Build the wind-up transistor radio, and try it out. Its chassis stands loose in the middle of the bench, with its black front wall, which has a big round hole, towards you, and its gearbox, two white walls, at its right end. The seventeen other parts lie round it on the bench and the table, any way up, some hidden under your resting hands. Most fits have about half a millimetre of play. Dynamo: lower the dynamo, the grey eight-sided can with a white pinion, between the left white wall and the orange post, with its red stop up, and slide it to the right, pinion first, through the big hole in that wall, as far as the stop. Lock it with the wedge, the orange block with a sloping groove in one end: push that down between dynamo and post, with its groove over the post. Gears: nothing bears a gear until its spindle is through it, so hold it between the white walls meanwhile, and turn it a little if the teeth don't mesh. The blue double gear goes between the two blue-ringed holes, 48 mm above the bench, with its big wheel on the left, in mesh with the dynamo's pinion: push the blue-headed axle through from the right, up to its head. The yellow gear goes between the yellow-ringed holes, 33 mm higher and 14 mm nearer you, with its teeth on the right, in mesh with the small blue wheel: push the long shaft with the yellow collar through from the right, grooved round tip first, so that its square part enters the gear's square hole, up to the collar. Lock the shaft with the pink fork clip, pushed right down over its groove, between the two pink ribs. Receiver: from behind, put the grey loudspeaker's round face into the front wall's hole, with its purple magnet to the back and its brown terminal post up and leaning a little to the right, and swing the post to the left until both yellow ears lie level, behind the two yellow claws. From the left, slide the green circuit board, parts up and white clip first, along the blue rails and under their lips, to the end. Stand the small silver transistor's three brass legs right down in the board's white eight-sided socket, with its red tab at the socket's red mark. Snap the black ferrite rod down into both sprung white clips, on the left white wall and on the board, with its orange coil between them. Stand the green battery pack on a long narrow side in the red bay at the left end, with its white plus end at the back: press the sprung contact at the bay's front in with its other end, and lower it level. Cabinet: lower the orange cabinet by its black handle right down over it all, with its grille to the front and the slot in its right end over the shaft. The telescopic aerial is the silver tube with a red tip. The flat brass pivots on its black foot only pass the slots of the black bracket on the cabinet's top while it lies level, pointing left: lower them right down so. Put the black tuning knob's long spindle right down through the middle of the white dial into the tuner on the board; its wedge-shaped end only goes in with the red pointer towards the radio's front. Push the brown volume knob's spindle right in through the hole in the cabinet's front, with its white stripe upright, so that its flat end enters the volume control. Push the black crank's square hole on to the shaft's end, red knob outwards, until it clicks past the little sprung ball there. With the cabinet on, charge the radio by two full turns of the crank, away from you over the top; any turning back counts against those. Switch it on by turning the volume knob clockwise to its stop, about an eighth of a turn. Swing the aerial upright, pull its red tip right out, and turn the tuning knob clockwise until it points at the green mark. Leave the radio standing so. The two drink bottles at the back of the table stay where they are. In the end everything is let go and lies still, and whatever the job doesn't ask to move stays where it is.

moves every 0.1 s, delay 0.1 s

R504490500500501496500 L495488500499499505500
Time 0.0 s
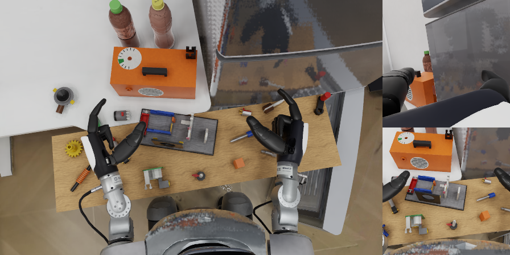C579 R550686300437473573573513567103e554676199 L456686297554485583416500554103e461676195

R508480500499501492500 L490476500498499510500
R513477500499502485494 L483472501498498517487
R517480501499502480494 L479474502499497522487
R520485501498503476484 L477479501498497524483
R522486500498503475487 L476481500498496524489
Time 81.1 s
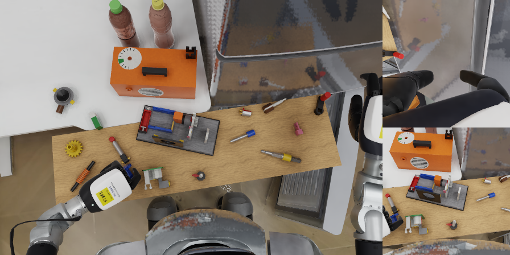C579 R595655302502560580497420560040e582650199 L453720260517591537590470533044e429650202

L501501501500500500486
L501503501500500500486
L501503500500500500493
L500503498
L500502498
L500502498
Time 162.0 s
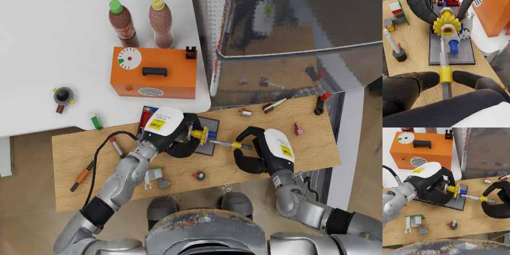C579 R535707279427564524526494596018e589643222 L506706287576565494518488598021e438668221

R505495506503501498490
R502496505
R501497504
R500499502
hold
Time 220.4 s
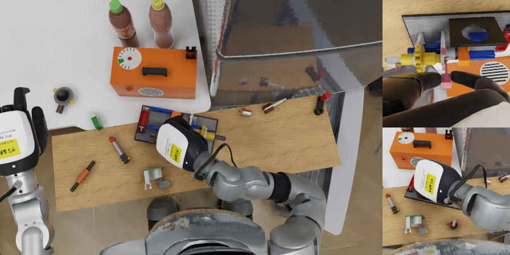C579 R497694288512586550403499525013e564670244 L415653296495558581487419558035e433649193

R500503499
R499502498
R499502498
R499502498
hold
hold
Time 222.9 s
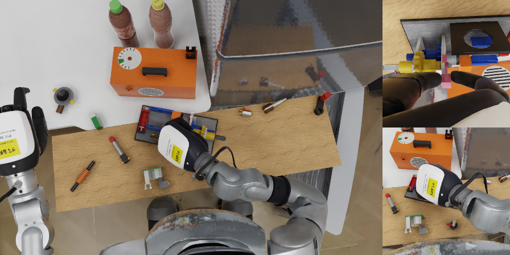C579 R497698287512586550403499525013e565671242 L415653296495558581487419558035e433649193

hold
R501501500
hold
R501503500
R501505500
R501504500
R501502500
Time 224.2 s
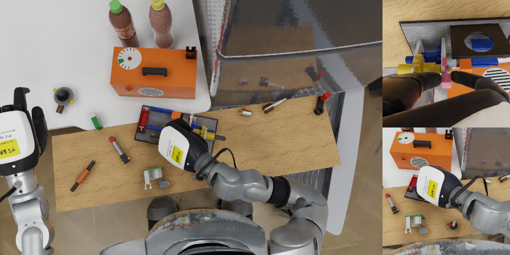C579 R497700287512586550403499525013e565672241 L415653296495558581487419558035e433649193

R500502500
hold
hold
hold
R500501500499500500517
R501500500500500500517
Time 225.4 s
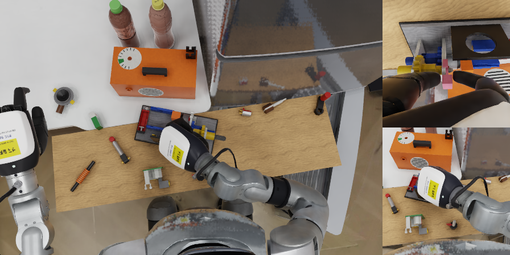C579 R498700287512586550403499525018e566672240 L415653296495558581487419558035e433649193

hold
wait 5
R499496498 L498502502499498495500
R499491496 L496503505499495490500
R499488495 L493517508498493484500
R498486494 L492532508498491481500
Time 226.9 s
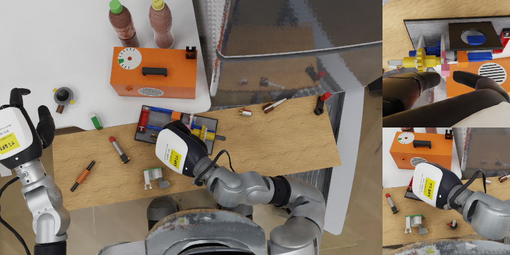C579 R496691283510586550403498524019e563671244 L410668300501560580453430553036e434658199

R499471489 L496529505498495489500
R497465487500501500500 L495530506498494487500
R508469496501504503500 L495533506498494487500
R519472506502507505500e510486510 L495533507498493486500
R523476512502508505500e517485506 L496531507498494487500
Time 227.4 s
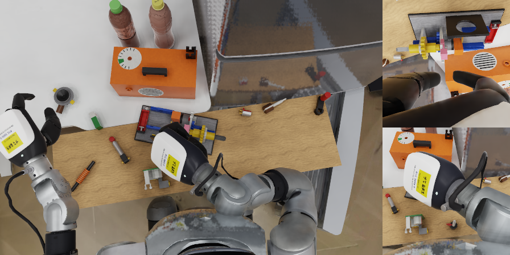C579 R498677281510585552404495527019e559670249 L406680302505561579435442548035e437664204

R522477515502508507500 L496530507498494488500
R524478518503508509500 L497530507498495488500
R528476521505508509500 L497530507498495488500
R529474522507507509500e516502481 L497529507498495488500
R532476522508508508500 L499529508498495488500
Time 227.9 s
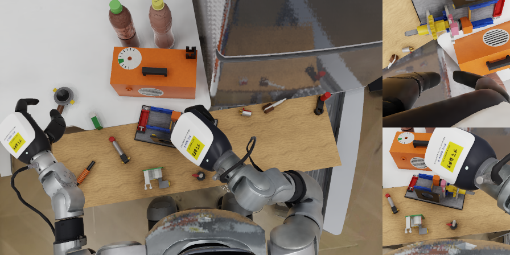C579 R509669290508584553409484539019e565669245 L402693304507561579420457541035e440669210

R530478520506508510500 L500529509499495488500
R519483514505505508500 L502520507499498492500
R521484514505506508500 L502519507499498492500
R528486516504508508500 L502519510499498491500
R537485520504511509500 L501525512499497489500
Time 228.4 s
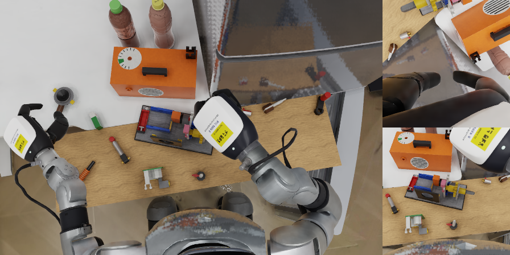C579 R519663296503581559416470545019e573667238 L400704305510560579410471533035e442671215

R527488516502508507500 L502518508499499492500
R528487515503508508500 L503515507500499494500
R532487515503509509500 L504512508500500495500
R540485517504512510500 L504514511500499494500
R528488513503508507500 L504508509501500496500
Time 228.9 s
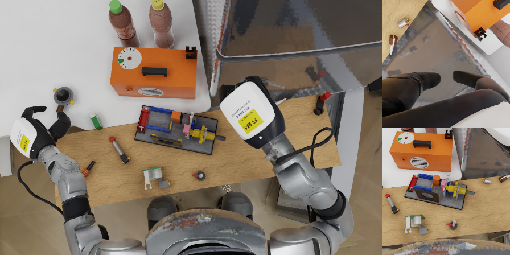C579 R532657302501578563426458553019e577666230 L398712306512560579406482528035e443672221

R530488511503508507500 L506507508
R534488510503509508500 L506505509501502499500
R542486511503511510500e500502490 L507506511501503499500
R529489508502508507500 L507503510501503499500
R530489506502508508500 L508499509501503500500
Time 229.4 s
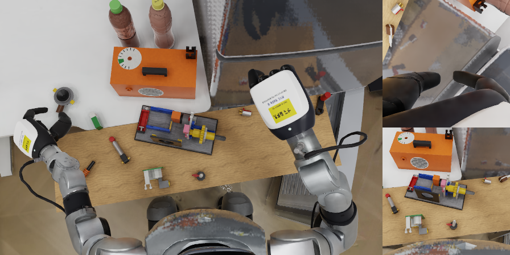C579 R544651306500574567438447558019e578666226 L397717307512560579404486525035e444672224

R534489505502509509500 L509496509501503501500
R542486506503511511500 L509495509501504501500
R543484504504511511500 L509494509501504501500
R544484502504511512500 L509493510502504501500
R544484500505511512500 L507495508501503501500
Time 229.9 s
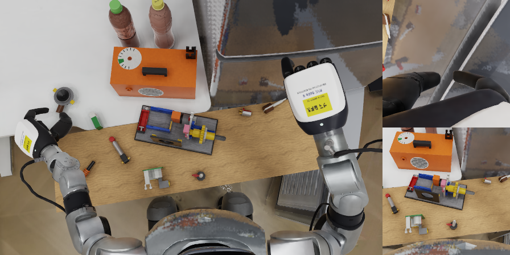C579 R558645308500570571453437562019e578666223 L398717307513559579404486526035e444672224

R531490500503508509500 L505497505
R531490498503508508500 L503498503
R535489497503508509500 L501498502
R542487495504510511500
R531492497502507509500
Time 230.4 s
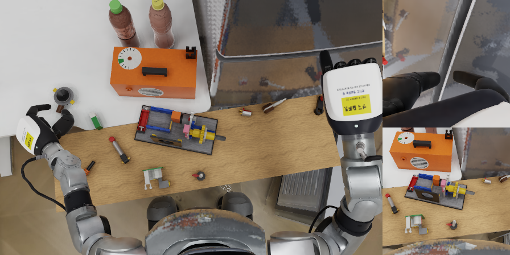C579 R573639307501566575470429563019e578667221 L399716309514559580405486528035e444672225

R531495494503507509500e502498490
R535498492503508510500
R543497489504510511500
R541506489505510511500
R538517488504509510500
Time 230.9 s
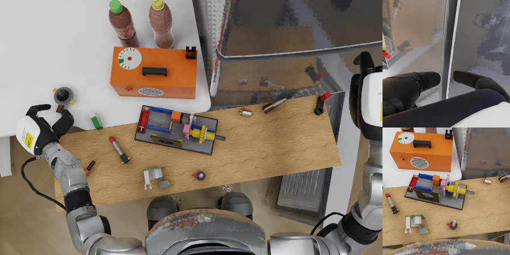C579 R587638304502562578487422562019e577667217 L399716309514559580405486528035e444672225

R532524489503507508500
R521514494501505504500
R510516498
R503518500
R501522501
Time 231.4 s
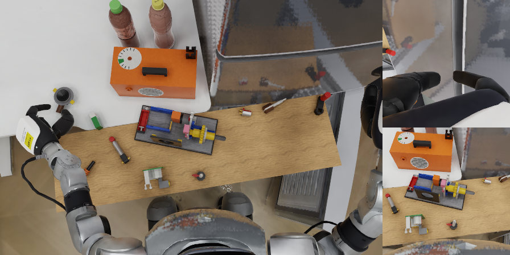C579 R595645301503559580498420559019e573671213 L399716309514559580405486528035e444672225

R499520502
R499517501e497500492
R499515501e499499492
R499513501
R500511501
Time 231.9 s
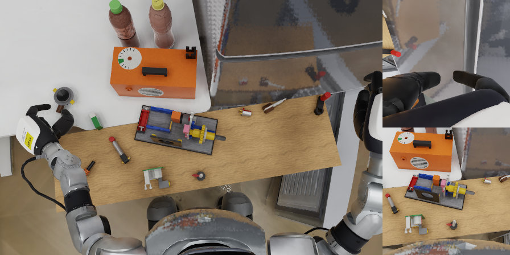C579 R595651302503560580497420560019e570672210 L399716309514559580405486528035e444672225

R500512501
R499513501
R499510501
R500507501
R500504501
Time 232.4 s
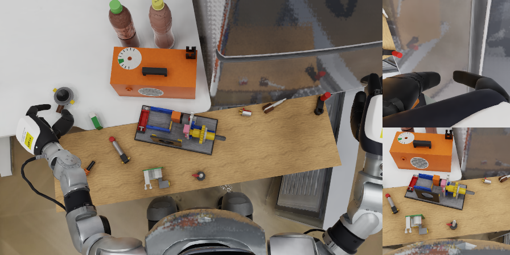C579 R595654302503560580497420560019e569673210 L399716309514559580405486528035e444672225

R499504500
R499503500
R499503500
R499502501
hold
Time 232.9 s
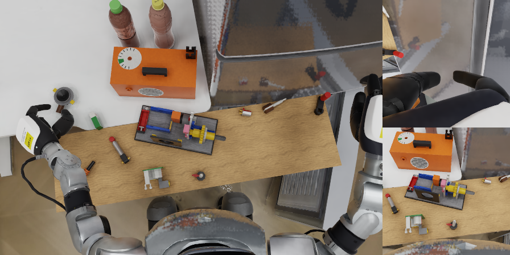C579 R595655302503560580497420560019e569673209 L399716309514559580405486528035e444672225

hold
hold
hold
hold
hold
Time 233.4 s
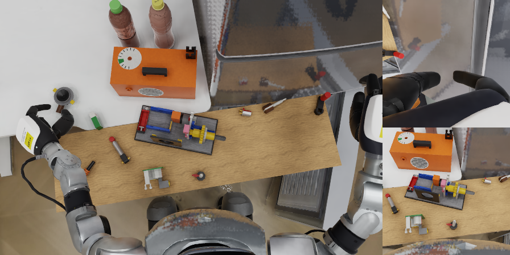C579 R595655302502560580497420560019e569673209 L399716309514559580405486528035e444672225

L499503500
L499506501
L499508501
L499510500
L500511500
L501511500
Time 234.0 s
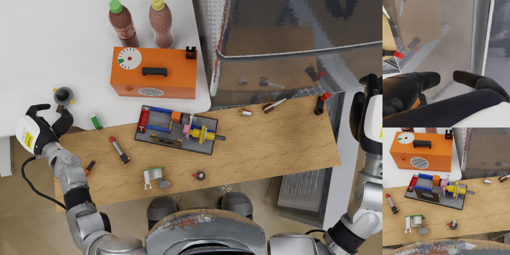C579 R595655302502560580497420560019e570673209 L398718310514559580405485527035e444672227

L502512500
L503512500
L503512500
L503509500
L503506499
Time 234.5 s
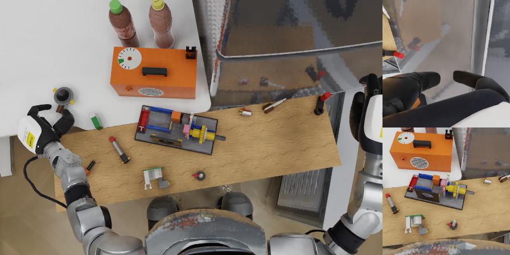C579 R595655302502560580497420560019e570673209 L397721310514559580405485527035e444671230

L503504499
L504504500
L503504500
L503504500
L503503499
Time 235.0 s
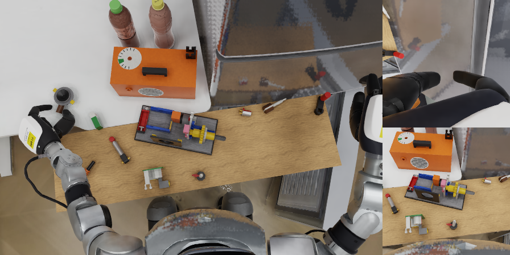C579 R595655302502560580497420560019e570673209 L398721310514559580405485528035e444671231

hold
hold
hold
L499502499500500500485
L499504499500500500485
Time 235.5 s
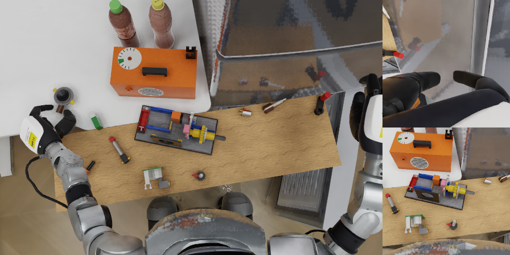C579 R595655302502560580497420560019e570673209 L398722310514559580405485528027e444671231

L500504499500500500494
hold
L501500501501501501483
L501500501500501500483
L501500501500500500490
